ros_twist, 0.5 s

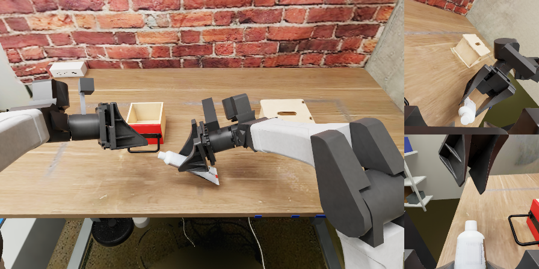R 392 74 99, -13 96 -25, 99 11 -9, 43. L 389 170 180, 40 -87 -30, -64 -49 59, 42. Camera 2 17 608, 70 1 -72, 1 -100 0

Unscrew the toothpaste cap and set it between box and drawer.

right_twist: {linear: {x: -0.001, y: 0.002, z: -0.004}, angular: {x: 0.01, y: 0.01, z: 0.00}}
right_gripper: {position: 0.000}
left_twist: {linear: {x: -0.001, y: 0.000, z: 0.001}, angular: {x: 0.00, y: 0.00, z: 0.00}}
left_gripper: {position: 0.042}
